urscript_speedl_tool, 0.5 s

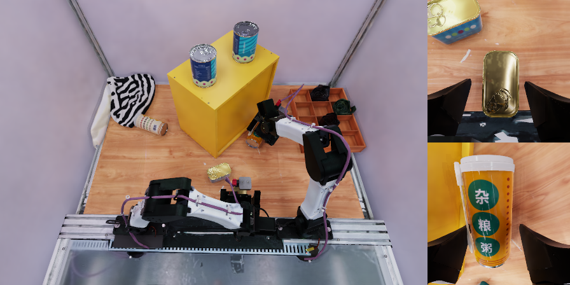R 191 896 575, 4 84 54, 82 28 -50, 79. L 79 891 273, 5 57 82, 100 -2 -4, 89. Camera 939, -2 86 51, 100 2 0

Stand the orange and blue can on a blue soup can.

speedl(in_tool([-0.004, 0.002, 0.004, -0.02, -0.01, 0.00]), a=5) # right
rq_move(26) # right
speedl(in_tool([-0.003, -0.001, 0.002, 0.00, 0.00, 0.00]), a=5) # left
rq_move(51) # left
